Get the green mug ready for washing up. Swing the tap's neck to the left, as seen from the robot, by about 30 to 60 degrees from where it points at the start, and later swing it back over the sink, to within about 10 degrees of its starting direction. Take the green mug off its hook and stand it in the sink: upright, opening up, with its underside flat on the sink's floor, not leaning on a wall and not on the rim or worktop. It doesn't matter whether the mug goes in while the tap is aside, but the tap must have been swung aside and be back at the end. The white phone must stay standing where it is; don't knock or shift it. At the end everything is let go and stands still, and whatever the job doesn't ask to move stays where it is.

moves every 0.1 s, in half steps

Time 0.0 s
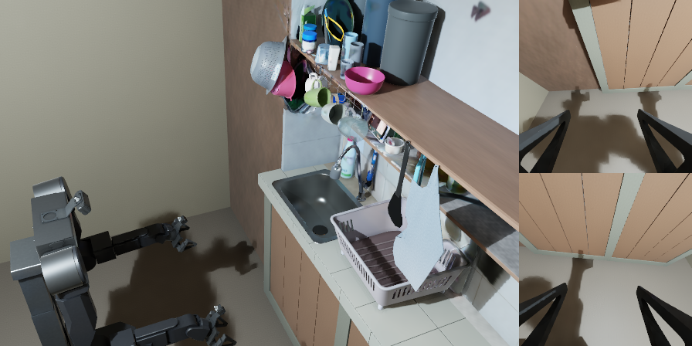C534 R471885557579556524537488408099e365859507 L421877684575550543541516410099e310858643

R500486500e500486500 L500486500e500486500 B500500502
R498474504e500472500 L497476497e498472499
R498462506e500458500 L497464497e498460499
R498450504e500448500 L499450497e498448499
R498440504e500438500 L499442497e498440499
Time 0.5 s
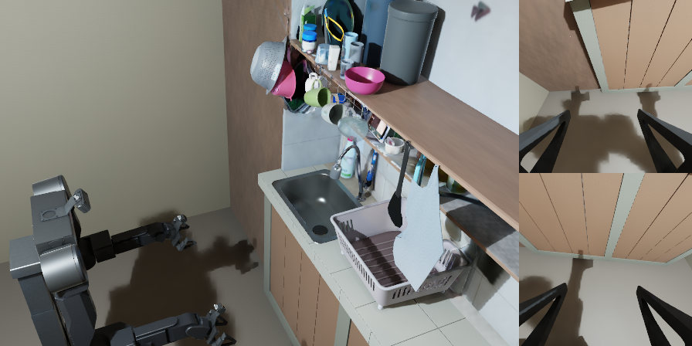C534 R471883557579556524537488408099e365857507 L421875684575550543541516410099e310856643

R498432504e500432500 L499434497e498432499
R499424502e500424500 L499428497e498424499
R500418504e499416502 L501418498e498416499
R501420503e499408502 L501416498e499408497
R502420501e499400502 L503416499e499400497
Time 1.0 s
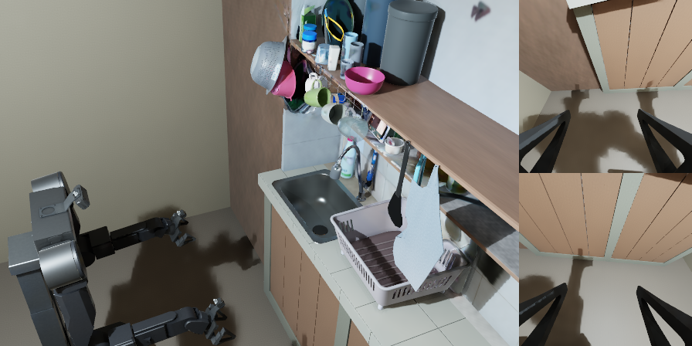C534 R470875557579557524536489407099e365853507 L421869684574551544542516411099e310852643

R502418501e499392502 L503416499e501394494
R503426503e498392504 L503422499e499394493
R502438505e497400507 L503436499e500400489
R502452505e496406509 L503448499e500406489
R501458503e496412509 L503456499e500414489
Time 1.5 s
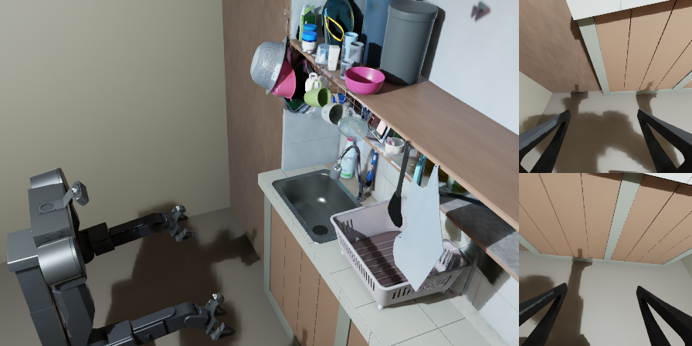C534 R471869557580555524536488407099e366849506 L421862684575550544542516411099e310848644

R499464502e496418509 L501464498e500418489
R499466502e496424509 L498470499e500424489
R499468502e497430507 L498470499e500430489
R499468502e497436507 L499468497e500436489
R499468502e497442507 L500468496e499442491
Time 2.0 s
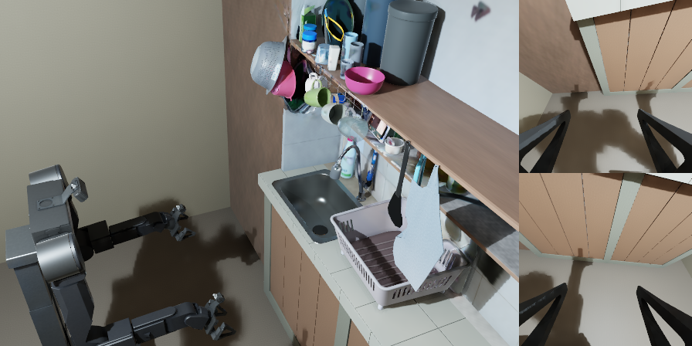C534 R471869557579556524537488408099e366845506 L421862684575550543541516410099e310844644

R498466504e497448507 L500468496e499448491
R498468504e498454506 L501468498e501454494
R500466500e499458502 L500468500e500458496
R501468498e499464502 L499468502e499464497
R501474498e499470502 L498474504e499470497
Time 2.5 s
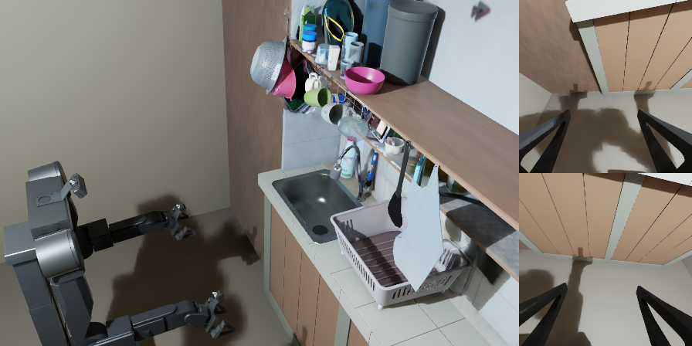C534 R470868558579557525537488408099e365842507 L422860683575551543541515410099e311841643

R501480498e499476502 L498478504e499476497
R501486498e499482502 L499484502e499482497
R501492498 L499490502
R501496498 L500494500
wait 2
R497484501503498497500 L500486496502502494500
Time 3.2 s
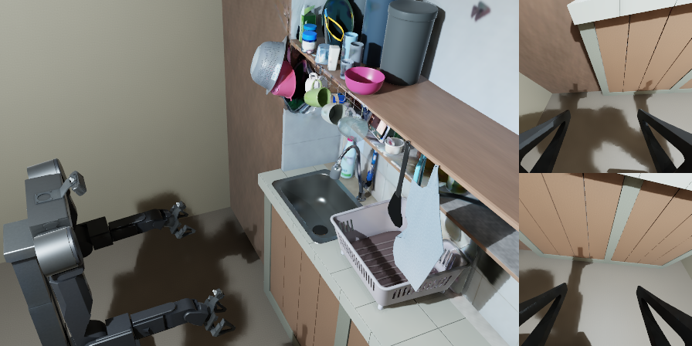C534 R470865558579556525538488408099e365839506 L421858684575551543541515410099e310839643

R495470502507494494500 L499474493502502490500
R484428506514486487500 L494444478504506480500
R471402503519482482500 L492418468506508472500
R466376494521478476500 L490392458505510463500
R466360498526476474500 L489374454505512459500
